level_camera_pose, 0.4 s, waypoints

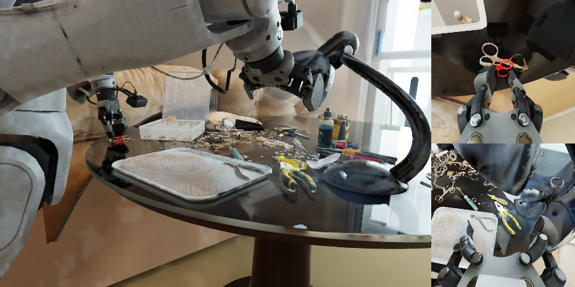R 129 37 551, 45 59 67, 82 2 -57, 121. L -328 181 950, 18 98 -6, -27 -1 -96, 23. Camera 198, 0 21 98, 100 -1 0
R532509388545559567582502443121 L418545488518598494473499404023

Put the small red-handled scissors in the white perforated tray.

L419537488518598495473500404013
